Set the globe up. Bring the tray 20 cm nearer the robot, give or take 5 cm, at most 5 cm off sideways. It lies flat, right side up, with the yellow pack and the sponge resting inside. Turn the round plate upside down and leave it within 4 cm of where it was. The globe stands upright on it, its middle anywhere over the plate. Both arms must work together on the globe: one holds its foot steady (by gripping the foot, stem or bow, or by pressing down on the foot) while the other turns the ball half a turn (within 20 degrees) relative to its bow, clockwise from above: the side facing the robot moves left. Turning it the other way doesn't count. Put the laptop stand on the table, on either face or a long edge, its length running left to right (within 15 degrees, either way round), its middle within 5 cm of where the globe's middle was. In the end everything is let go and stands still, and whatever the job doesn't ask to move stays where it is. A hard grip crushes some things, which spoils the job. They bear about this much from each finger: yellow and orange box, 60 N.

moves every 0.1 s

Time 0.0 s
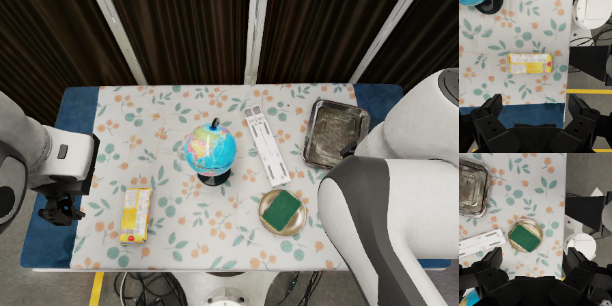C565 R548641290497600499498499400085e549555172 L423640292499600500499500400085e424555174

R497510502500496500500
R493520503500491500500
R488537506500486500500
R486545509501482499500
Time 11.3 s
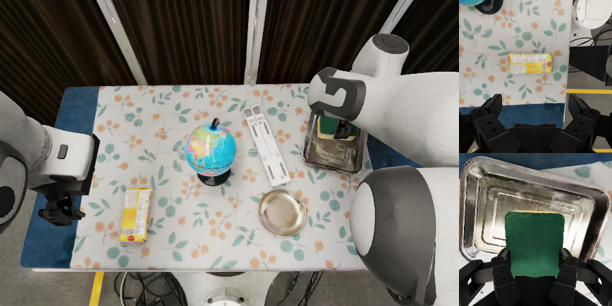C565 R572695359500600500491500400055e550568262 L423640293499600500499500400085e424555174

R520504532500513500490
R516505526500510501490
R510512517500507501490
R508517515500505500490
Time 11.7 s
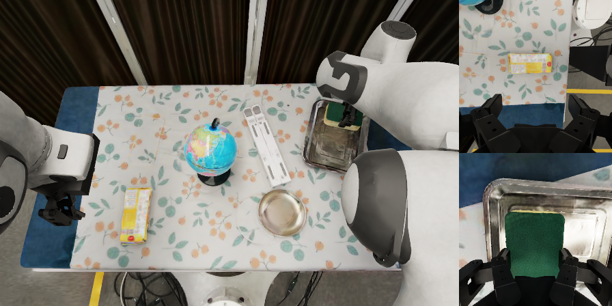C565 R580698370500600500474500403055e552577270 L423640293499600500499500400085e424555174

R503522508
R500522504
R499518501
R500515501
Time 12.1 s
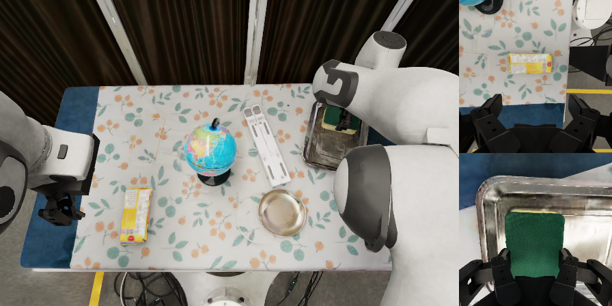C565 R581706371501600499473499404055e552582274 L423640293499600500499500400085e424555174

R500511501
R499508502
R498503502
R499502502
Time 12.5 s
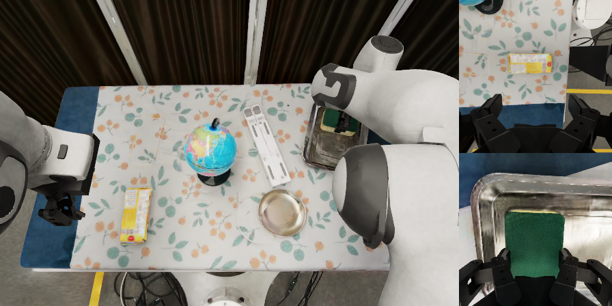C565 R581709371501600499473500404055e553583275 L423640293499600500499500400085e424555174

hold
hold
hold
hold
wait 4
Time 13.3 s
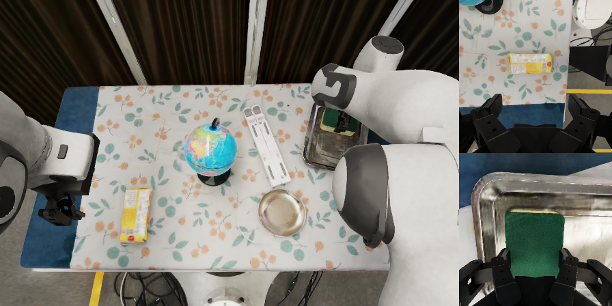C565 R581709371500600500473500404055e553583275 L423640293499600500499500400085e424555174

R500499500500501500525
R500499500500501500525
R500499500500500500525
R500499499500500500518
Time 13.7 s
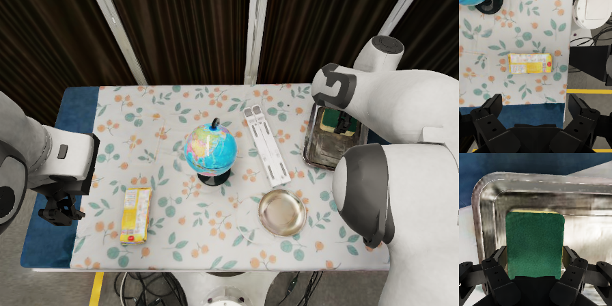C565 R581709372500600500473500404074e553583275 L423640293499600500499500400085e424555174

R500489499500500500509
R500478499
R497466495499498500500
R494464492499496500500
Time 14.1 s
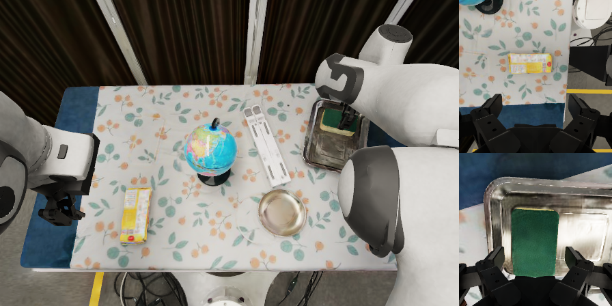C565 R580699371500600500475500403079e552578271 L423640293499600500499500400085e424555174

R484474482500490500500
R477483473500484500500
R467495463500479500500
R463500460500476499500
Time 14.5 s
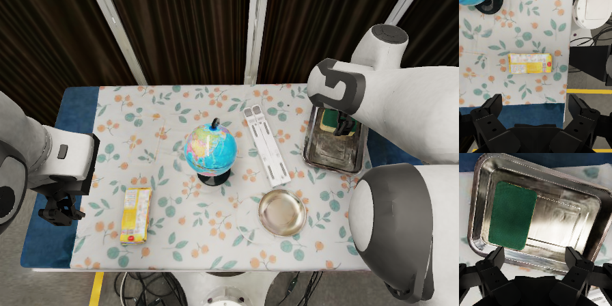C565 R569693360500600499501499400079e550568261 L423640293499600500499500400085e424555174

R461503458500475499500
R462502458501474500500
R463500459501474500460
R464501458501475500460
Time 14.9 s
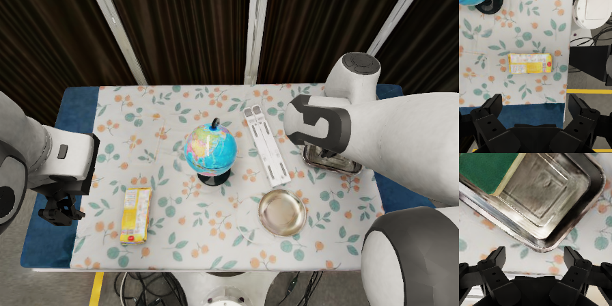C565 R553694343500600499540499408072e547559250 L423640293499600500499500400085e424555174

R462502458500475500460
R462502459500474500467
R463501459501474500477
R463501460501475500486
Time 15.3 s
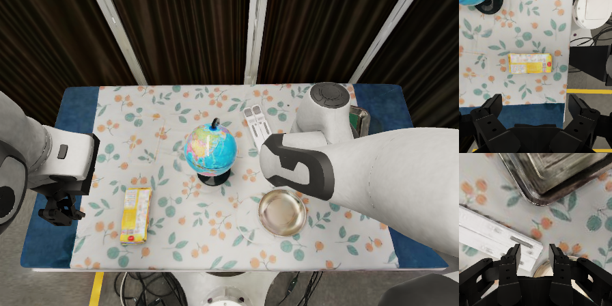C565 R536694326500600499572500431036e545554240 L423640293499600500499500400085e424555174

R465502461500477500500
R467501465500478500500
R471501468501480500500
R473501469501481500500
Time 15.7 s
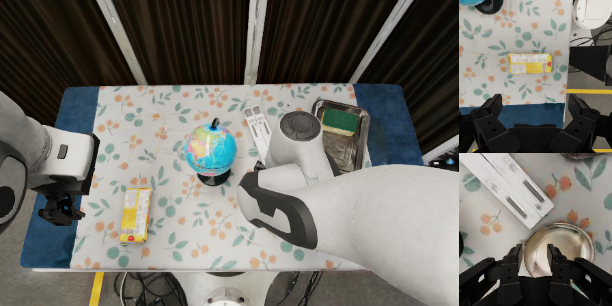C565 R522695311500600500590500457034e543551232 L423640293499600500499500400085e424555174

R478503474500484500500
R481504479500487500500
R487508487500491500500
R491511490500494501500
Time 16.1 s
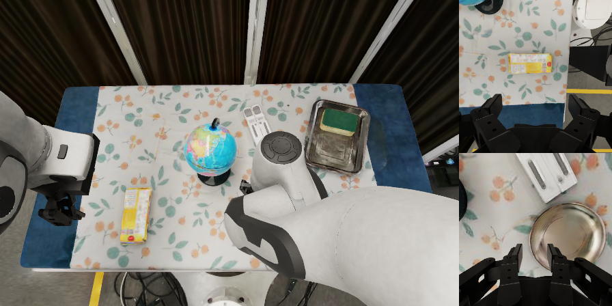C565 R515697303500600499597500474034e541551229 L423640293499600500499500400085e424555174

R496513495500497500500
R498514498
R499511499
R499508500
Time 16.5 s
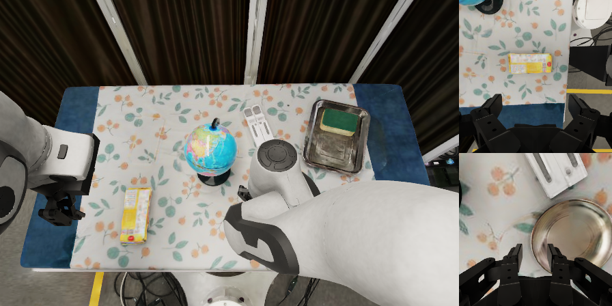C565 R514702302500600499597500476034e540552233 L423640293499600500499500400085e424555174

R500504500
hold
hold
hold
R499500503
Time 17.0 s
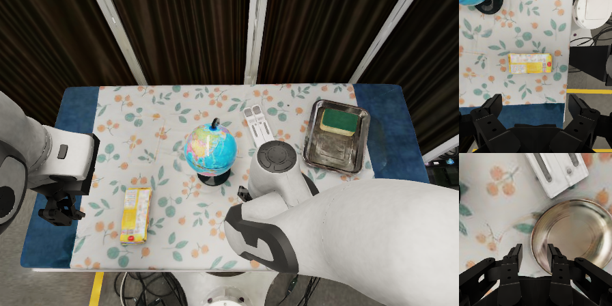C565 R514703302500600499597500476034e540552234 L423640293499600500499500400085e424555174

R497500506
R496500508
R497501506
R499500502
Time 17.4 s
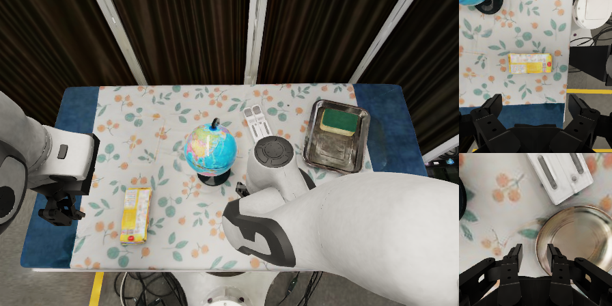C565 R513703305500600500597500476034e539553236 L423640293499600500499500400085e424555174

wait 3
R501503499
R501506499
R500507500
R500507501
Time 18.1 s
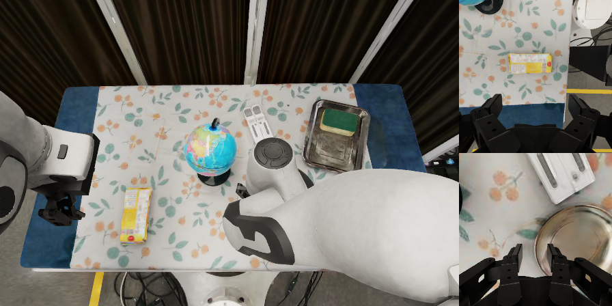C565 R513705304501600499597499476034e539554238 L423640293499600500499500400085e424555174

R500506501
R500505501
R499506501
R499507501
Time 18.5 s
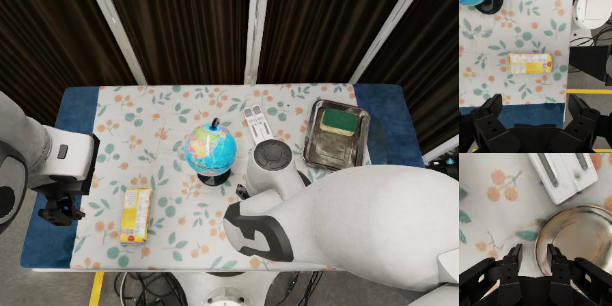C565 R513707304501600499597499476034e539555240 L423640293499600500499500400085e424555174

R500506500
R500505501
R500504501
R500505501
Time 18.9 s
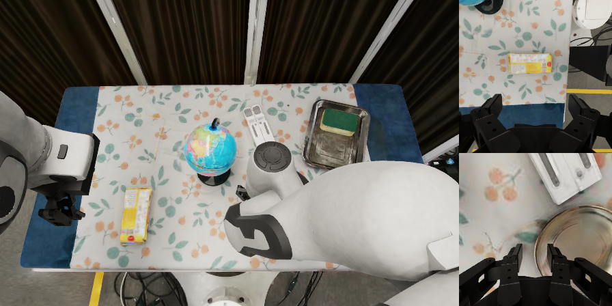C565 R513709304501600499597499476034e538555241 L423640293499600500499500400085e424555174

R500506501
R499505501
R499505501
R500500500
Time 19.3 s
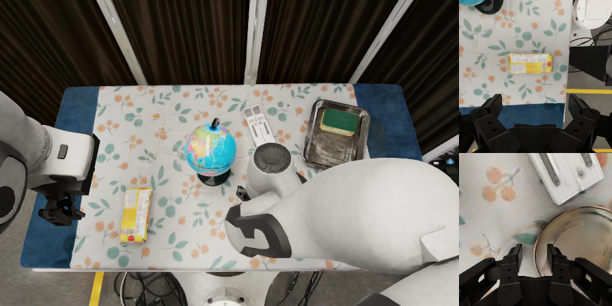C565 R514710304501600499597499475034e538556242 L423640293499600500499500400085e424555174

hold
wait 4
R498500500500499501500
R498500500500499501466
R499500500500500500466
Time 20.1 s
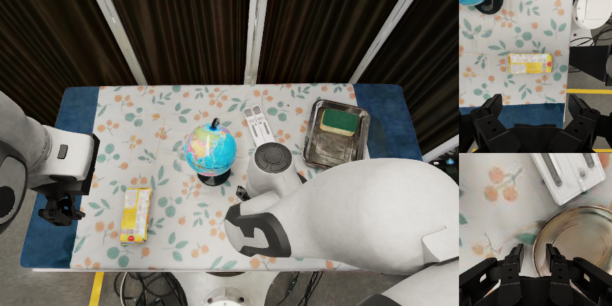C565 R513710304500600500597500476026e538556242 L423640293499600500499500400085e424555174

R500500500500500500469
R500501499500500500479
R500502499500500500484
R500502500500500500485
R500502500500500500485
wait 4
R501489500
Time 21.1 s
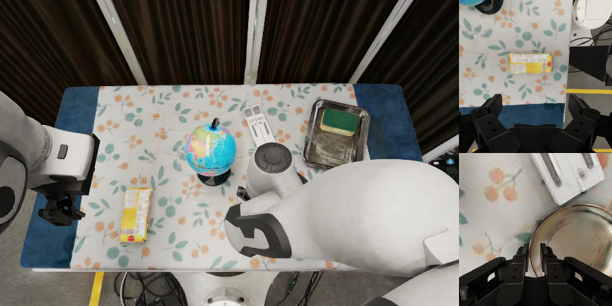C565 R513709304500600500597500476015e539555240 L423640293499600500499500400085e424555174

R502477499
R505463498
R508461497500500500488
R512457496500500500490
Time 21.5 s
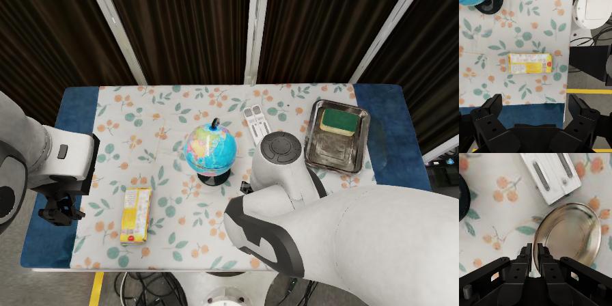C565 R515695304500600500597500476008e542550227 L423640293499600500499500400085e424555174

R516452495499500500492
R518447494499500500493
R517448495500500500495
R510471497500500500495
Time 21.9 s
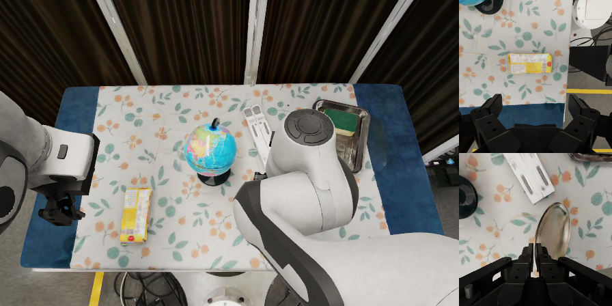C565 R522675302500600501597500476005e546547208 L423640293499600500499500400085e424555174

R503492498
R499505500
R499502501
R499497501
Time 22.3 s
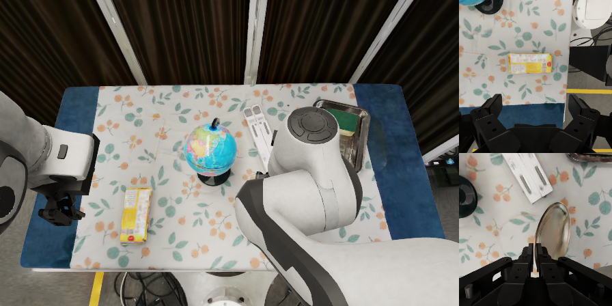C565 R522675302500600500597500476004e547547206 L423640293499600500499500400085e424555174

hold
hold
hold
hold
R501501499501500506496
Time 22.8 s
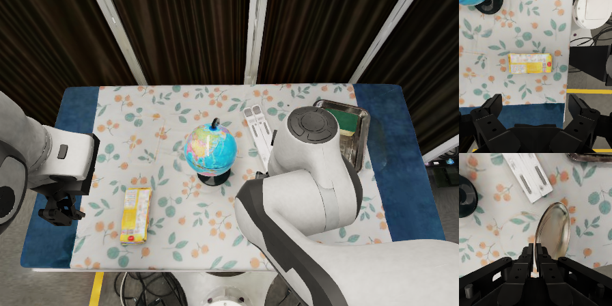C565 R522675302499600500597501476004e547547205 L423640293499600500499500400085e424555174

R502501499503500512496
R505501497506500520496
R504500495507500524496
R502501495507499528496
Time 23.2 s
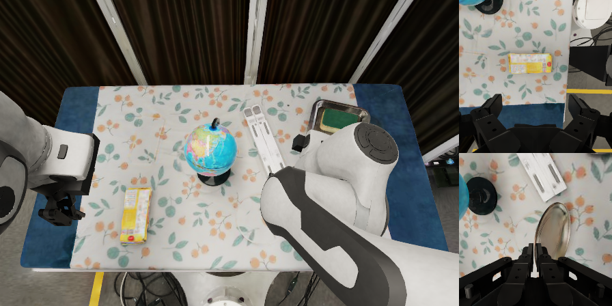C565 R523675301470595507592531477004e553548202 L423640293499600500499500400085e424555174

R503501497507499528496
R504503498508500528496
R504504497508500527496
R504508497508500526496
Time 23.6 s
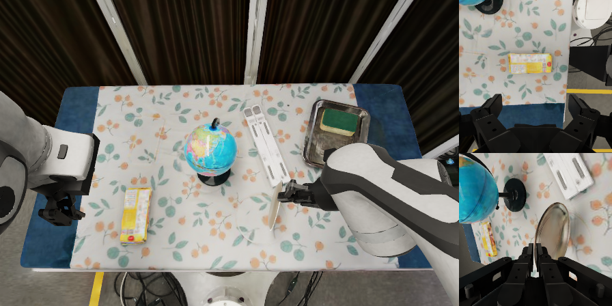C565 R525676299435574516572567482004e561549205 L423640293499600500499500400085e424555174

R505510498507500525496
R505511500504500516496
R504512501502499507496
R509513498
